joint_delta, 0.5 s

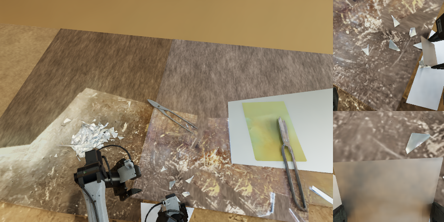R joints 72 65 29 -20 29 35, 160 25 62, 61 31 -73, 47 -88 2, 73. L joints 27 72 76 -93 45 89, 215 176 236, 32 -63 -71, -88 -47 1, 94. Camera -7 16 1099, 54 8 -84, 15 -99 0

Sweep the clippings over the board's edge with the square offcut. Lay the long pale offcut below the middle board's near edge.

R498484499500500495482 L500500499500500500501
